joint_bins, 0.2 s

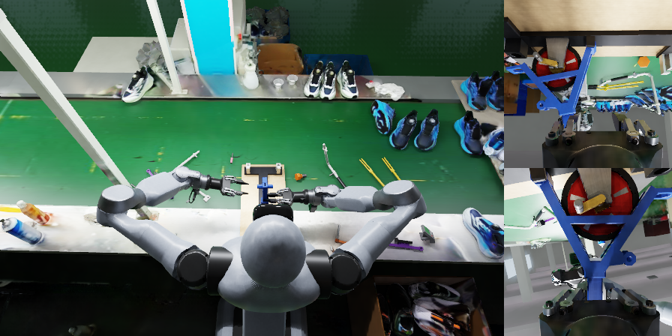R joints -150 -43 70 95 -85 -42 46, 380 2 192, -4 100 -2, -98 -4 17, 22. L joints 146 30 -78 -90 103 28 -52, 431 88 183, 2 -96 -29, 100 2 -2, 48. Camera -192 33 1330, 54 2 -84, 3 -100 -1

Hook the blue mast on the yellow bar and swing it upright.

123 135 136 133 107 127 116 0 128 128 128 128 128 128 128 133
